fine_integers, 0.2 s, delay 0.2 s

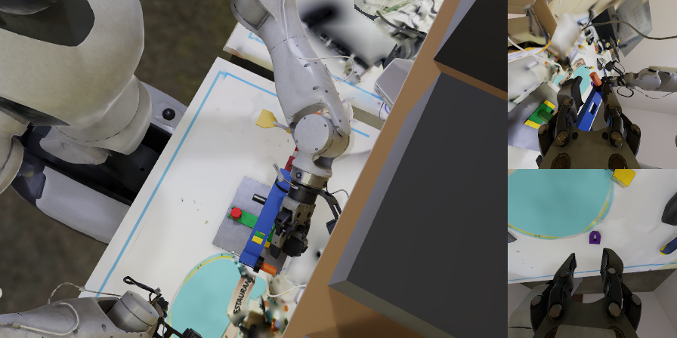R 315 -373 92, 1 4 -100, -22 -97 -4, 45. L 511 -132 262, 9 -90 -43, -46 -42 78, 34. Camera 508 -254 1199, -13 26 -96, 90 44 0
31548,-37313,9225,-30825,3464,-124,4456,51114,-13153,26226,19893,-4238,3944,3420

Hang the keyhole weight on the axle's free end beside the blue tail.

30592,-37989,7960,-31016,3674,36,4612,51236,-13144,26176,19966,-3322,3414,3394
